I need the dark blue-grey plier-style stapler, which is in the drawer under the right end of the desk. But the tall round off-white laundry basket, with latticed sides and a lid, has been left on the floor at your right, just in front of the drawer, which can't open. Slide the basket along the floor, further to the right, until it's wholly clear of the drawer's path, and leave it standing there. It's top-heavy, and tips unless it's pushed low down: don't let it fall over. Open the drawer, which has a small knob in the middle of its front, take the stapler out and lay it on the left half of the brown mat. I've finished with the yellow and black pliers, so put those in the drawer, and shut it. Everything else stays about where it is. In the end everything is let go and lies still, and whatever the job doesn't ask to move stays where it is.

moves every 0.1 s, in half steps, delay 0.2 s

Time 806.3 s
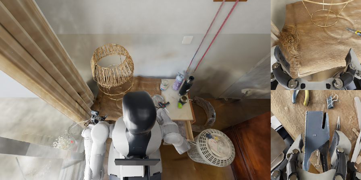C559 R515818369449578535562506578060e591791285 L412797366527529592596500471126e423754239

R440498506501492496490
R435502509501490494490e471514570
R420500507499488496490e464512581
R449500508501492496490
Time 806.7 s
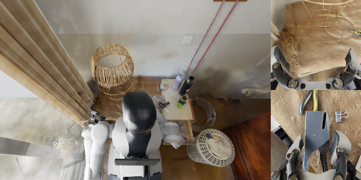C559 R502818371452581533558502581060e583796297 L412797366527529592596500471126e423754239

R446500505502492498490
R436504506500490498490e466502554
R420502507500488500490e464500565
R449502508502492500490
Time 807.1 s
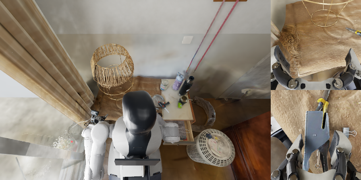C559 R492818372452582531554500584060e578798307 L412797366527529592596500471126e423754239

R446502505500492500490
R436506504500490500490
R422504506500488500490e458492553
R448504504500492500490e482488550
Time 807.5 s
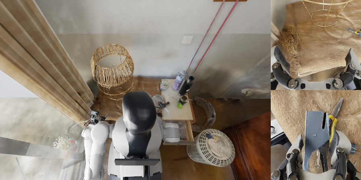C559 R478819373450582526547501588060e570797317 L412797366527529592596500471126e423754239

R451504508502492500490
R438508504502492500490
R423506502502490500490
R452504502500494498490e473486535
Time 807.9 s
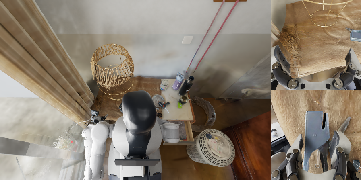C559 R466820375448582523542501591060e564796325 L412797366527529592596500471126e423754239

R454504503500494500490e476482538
R443506509502492500490
R442506503500492500490
R450510502500492500490
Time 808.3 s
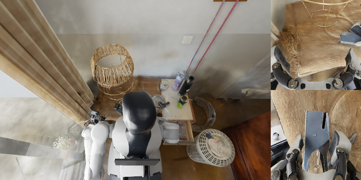C559 R456821375447582521538501592060e557794330 L412797366527529592596500471126e423754239

R458514503502494498490
R462512500500496498490e475484522
R476506500e489486522
R486512504
